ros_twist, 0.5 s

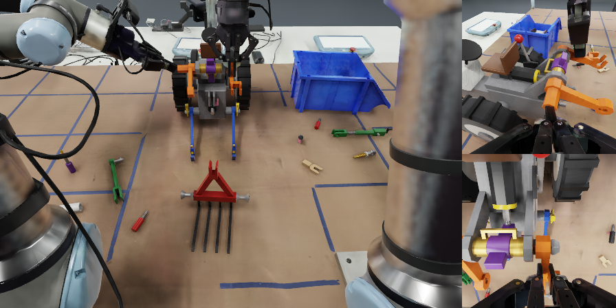R 528 -41 224, -23 3 -97, 0 -100 -3, 10. L 560 119 222, 21 -79 -57, -97 -26 0, 0. Camera -127 -1 562, 71 -5 -70, -5 -100 1

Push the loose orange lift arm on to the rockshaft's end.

right_twist: {linear: {x: 0.000, y: -0.001, z: 0.002}, angular: {x: 0.00, y: 0.00, z: 0.00}}
right_gripper: {position: 0.000}
left_twist: {linear: {x: 0.000, y: 0.000, z: 0.000}, angular: {x: 0.00, y: 0.00, z: 0.00}}
left_gripper: {position: 0.000}
